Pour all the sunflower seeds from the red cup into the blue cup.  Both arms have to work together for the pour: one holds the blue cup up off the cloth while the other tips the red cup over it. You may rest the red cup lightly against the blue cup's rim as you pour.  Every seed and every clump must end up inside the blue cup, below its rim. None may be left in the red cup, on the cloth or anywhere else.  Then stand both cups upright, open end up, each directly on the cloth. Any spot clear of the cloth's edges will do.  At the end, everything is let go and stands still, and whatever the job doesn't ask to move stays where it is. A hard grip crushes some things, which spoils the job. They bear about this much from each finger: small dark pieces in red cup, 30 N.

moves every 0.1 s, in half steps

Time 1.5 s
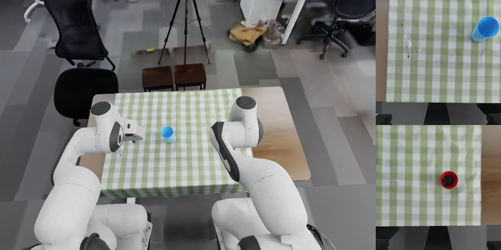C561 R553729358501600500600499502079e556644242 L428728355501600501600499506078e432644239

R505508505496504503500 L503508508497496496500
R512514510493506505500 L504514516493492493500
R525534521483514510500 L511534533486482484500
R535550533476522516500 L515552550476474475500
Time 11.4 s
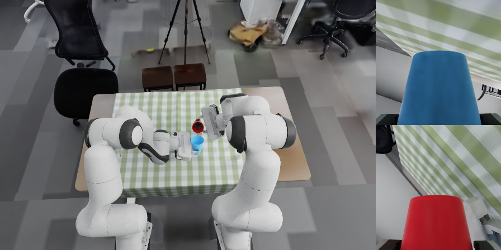C561 R514774402407538503526571434058e561658330 L515792376599517500495532594064e435673338

R496492515 L509476505495502495500
R498492512 L507476505497502494500
R500494512 L505482505
R502496512 L502488502
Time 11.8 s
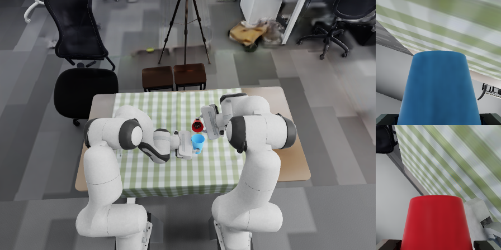C561 R514773403407537504525571435058e561658330 L516789377599516499495534594064e435672338

R501498510 L500496500
R501500506
L498502498
L498504498
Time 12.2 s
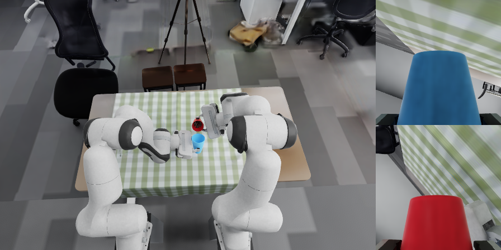C561 R514773404407537505525572435058e561658330 L517788377599515499496534594064e435672337

R498504500 L496504499
R498504500 L496506499
L496506499
L498504500
hold
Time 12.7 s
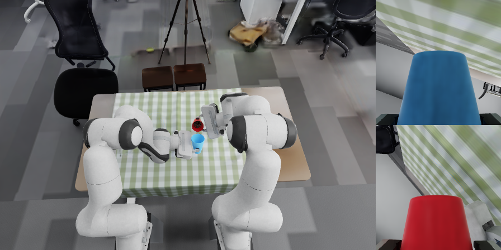C561 R514773404407536504525572435058e561658330 L516788376599515499496534594064e435672337

hold
hold
hold
hold
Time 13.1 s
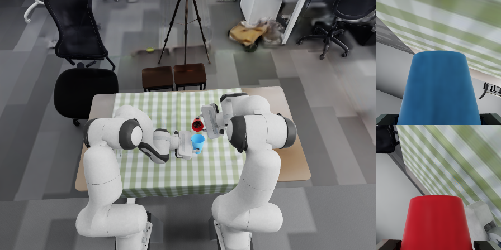C561 R514773404407536504525572435058e561659330 L516788376599515498496534594064e435672338

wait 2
R501498496506500499500
R503496492514500500500
R502492486528500500500 L500498502
R503490477542500500500
R504488469548500499500 L500496500498498500500
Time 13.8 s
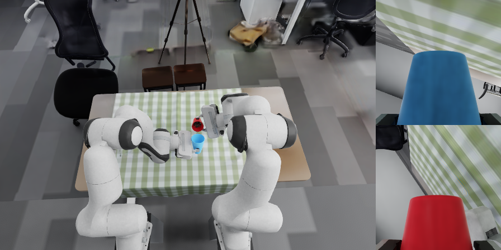C561 R514773404406534508524580445058e562658330 L516788376599515498496534594064e435672338

R505484463552502497500 L500494500
R505478463554502496500 L502494500
R505476463556504494500 L502494500
R503474465558504494500 L502494500
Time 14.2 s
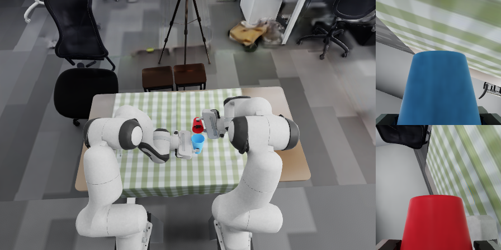C561 R514772402406530517523592468058e562657328 L516788376599515498496534594064e435672338

R503476463558504494500 L502494500
R503476463558502494500 L502494500
R503476461558502494500 L502494500
R503476461558502496500 L500494500
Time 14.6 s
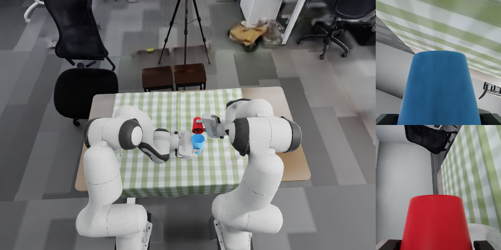C561 R514770400406524525524597495058e562655326 L516788376599515498496535594064e435672338

R502478459558502496500 L500494500
R502480457556502496500 L500494500
R502482457556502494500 L500496500
R502484455556502494500 L498496500
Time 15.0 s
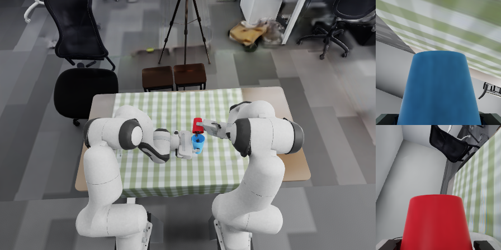C561 R514767397406516531524594523058e563654324 L517788376599515499496535594064e435672338

R502484455556502494500 L498496500
R502488455554502494500 L498496498
R502490457552504495500 L498496498
R501494462540504494500
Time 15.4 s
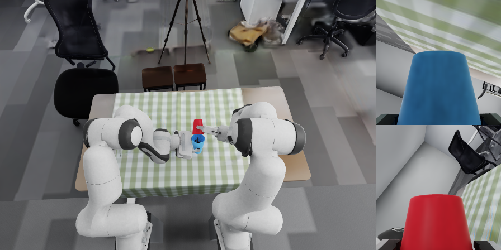C561 R514765394407507535524585547058e564654324 L517788376599514499496535593064e435672337

R501496467530504496500
R500500472518502495500
R501502476509502495500
R501502480497502496500
